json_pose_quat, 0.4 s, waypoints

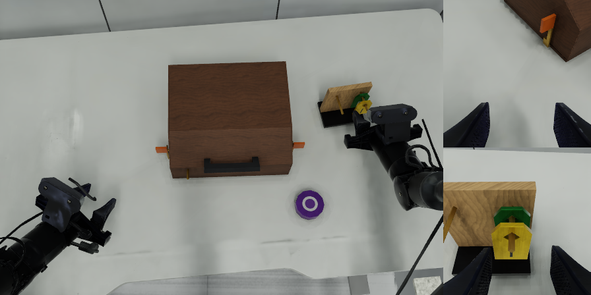R 418 -340 70, 85 7 -52, 9 -100 1, 45. L 275 193 96, 66 -44 -61, -56 -83 -1, 49. Camera 23 -17 946, 37 -2 -93, -7 -100 0
{"right": {"position": [0.418, -0.340, 0.070], "rotation": [0.018, -0.870, -0.040, -0.492], "gripper": 0.045}, "left": {"position": [0.275, 0.193, 0.096], "rotation": [0.125, 0.859, -0.262, 0.422], "gripper": 0.049}}

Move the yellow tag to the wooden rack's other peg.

{"right": {"position": [0.411, -0.336, 0.062], "rotation": [0.021, -0.878, -0.044, -0.476], "gripper": 0.044}, "left": {"position": [0.275, 0.192, 0.095], "rotation": [0.124, 0.859, -0.264, 0.422], "gripper": 0.050}}
